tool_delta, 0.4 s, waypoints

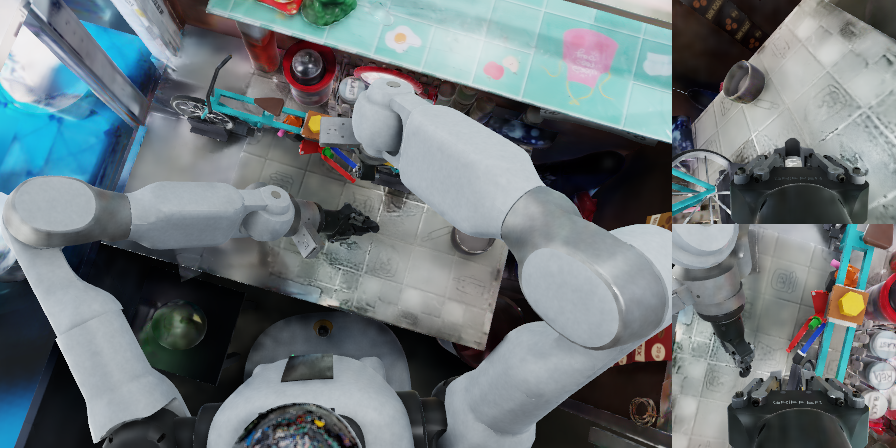R 50 950 281, -7 99 8, 5 -8 100, 24. L 82 1128 194, 71 71 4, -56 59 -58, 19. Camera 1182, 0 98 18, 100 0 0

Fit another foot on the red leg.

R500500500500500500499 L448460487539493533487
